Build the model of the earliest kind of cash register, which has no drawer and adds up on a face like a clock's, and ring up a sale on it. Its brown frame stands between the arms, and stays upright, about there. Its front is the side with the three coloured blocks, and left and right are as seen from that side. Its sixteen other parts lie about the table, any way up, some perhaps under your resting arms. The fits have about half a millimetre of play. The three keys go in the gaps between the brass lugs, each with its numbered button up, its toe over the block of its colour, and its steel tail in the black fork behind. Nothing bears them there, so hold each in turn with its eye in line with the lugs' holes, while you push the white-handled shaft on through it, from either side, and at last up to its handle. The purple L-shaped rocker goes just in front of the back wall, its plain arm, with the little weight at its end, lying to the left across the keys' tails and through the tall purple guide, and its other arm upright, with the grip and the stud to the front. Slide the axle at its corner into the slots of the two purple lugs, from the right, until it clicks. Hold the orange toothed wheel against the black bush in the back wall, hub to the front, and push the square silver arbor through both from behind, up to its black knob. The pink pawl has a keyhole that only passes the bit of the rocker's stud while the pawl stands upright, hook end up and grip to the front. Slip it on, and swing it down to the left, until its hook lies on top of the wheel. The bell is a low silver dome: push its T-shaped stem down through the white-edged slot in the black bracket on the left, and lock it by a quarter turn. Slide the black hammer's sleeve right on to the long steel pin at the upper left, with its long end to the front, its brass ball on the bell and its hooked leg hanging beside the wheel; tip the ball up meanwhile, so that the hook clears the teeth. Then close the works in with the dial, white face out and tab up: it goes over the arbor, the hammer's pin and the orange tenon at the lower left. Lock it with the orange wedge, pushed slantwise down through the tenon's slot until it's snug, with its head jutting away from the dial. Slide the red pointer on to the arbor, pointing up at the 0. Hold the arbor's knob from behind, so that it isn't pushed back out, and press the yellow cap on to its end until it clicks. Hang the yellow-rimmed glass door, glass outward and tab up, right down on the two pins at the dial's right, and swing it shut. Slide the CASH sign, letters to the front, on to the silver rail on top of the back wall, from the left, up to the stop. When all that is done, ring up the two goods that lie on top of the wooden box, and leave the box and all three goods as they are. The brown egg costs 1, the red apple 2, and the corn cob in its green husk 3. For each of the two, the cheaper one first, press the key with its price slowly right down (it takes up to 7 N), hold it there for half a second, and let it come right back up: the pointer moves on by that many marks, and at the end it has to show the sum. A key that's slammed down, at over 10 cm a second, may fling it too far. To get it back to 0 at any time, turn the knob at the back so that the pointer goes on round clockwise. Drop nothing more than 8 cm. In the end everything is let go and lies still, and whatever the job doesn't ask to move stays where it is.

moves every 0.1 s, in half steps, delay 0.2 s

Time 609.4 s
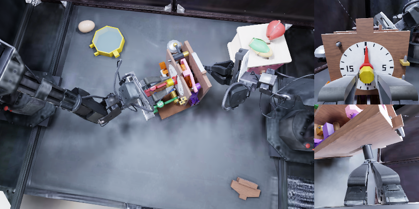C576 R536646316418540542492420559000 L512646304591501541459493591022

R492500491 L504500509
R494500493 L502502508
R492500491 L502500510
R494500493 L502500510
R492498491 L502498508
R494498493 L502500508
R494500493 L502500508
R494500493 L500498508
R494500493 L501498506
R492498491 L502500508
R492500491 L501498506
R494500491 L499500506
R492500493 L502498508
R494500493 L502500508
R492498490 L500498510500496500490
R489498488 L502496510
R489498486 L501498512
